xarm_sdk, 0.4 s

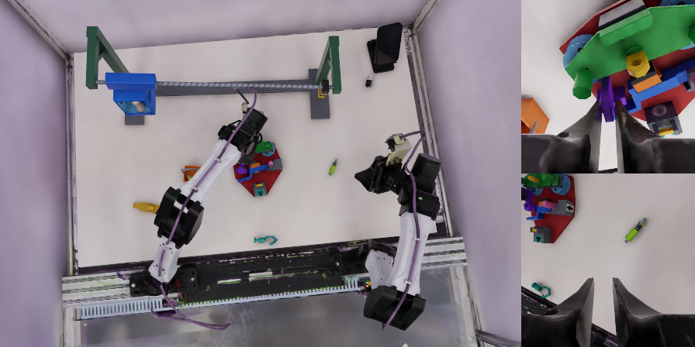R 240 -289 184, 62 49 -61, 18 -85 -49, 20. L 341 37 64, 16 -6 -99, -35 -93 0, 11. Camera 40 21 1391, 19 -3 -98, -10 -99 1
right.set_servo_cartesian([239.7, -289.4, 183.8, -141.4, -38.2, -14.1])
right.set_gripper_position(194)
left.set_servo_cartesian([341.2, 36.5, 63.6, 180.0, -9.8, -20.8])
left.set_gripper_position(112)

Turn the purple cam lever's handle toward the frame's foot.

right.set_servo_cartesian([239.6, -289.3, 183.9, -141.4, -38.1, -14.0])
left.set_servo_cartesian([330.8, 24.8, 56.2, 180.6, -8.3, -45.6])
left.set_gripper_position(116)
